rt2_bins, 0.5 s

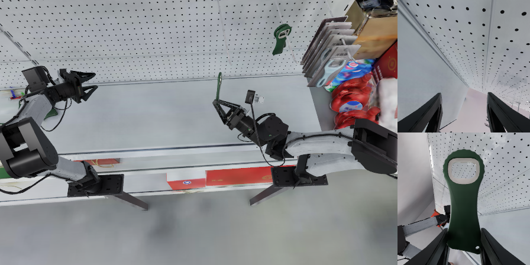R 193 -77 267, 64 75 18, 55 -28 -79, 36. L 370 390 171, 64 -64 -42, 40 -18 90, 52. Camera -187 -3 928, 39 -1 -92, -4 -100 -1

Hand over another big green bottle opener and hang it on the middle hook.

0 124 106 137 115 103 111 255 130 175 115 148 148 150 118
